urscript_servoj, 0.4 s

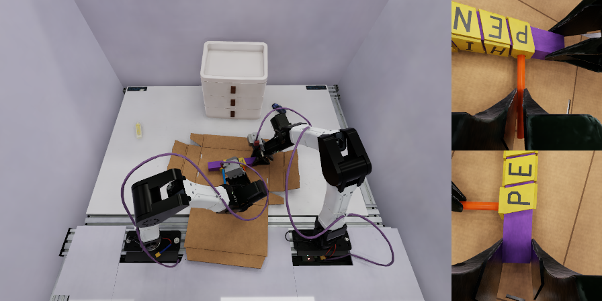R joints 18 112 67 -32 -55 -74, 314 -78 30, -14 82 -56, 99 15 -2, 30. L joints -72 107 52 3 -55 -74, 239 -40 35, 89 -8 -46, 13 -90 42, 7. Camera -117 27 853, 51 1 -86, 0 -100 -2
servoj([0.3166, 1.9539, 1.1661, -0.5591, -0.9686, -1.2841]) # right
rq_move(163) # right
servoj([-1.2509, 1.8701, 0.9081, 0.0537, -0.9548, -1.2952]) # left
rq_move(232) # left

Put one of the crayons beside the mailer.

servoj([0.3220, 1.9585, 1.1610, -0.5672, -0.9794, -1.2829]) # right
rq_move(255) # right
servoj([-1.1934, 1.8785, 0.9126, 0.1138, -0.9627, -1.2270]) # left
rq_move(255) # left
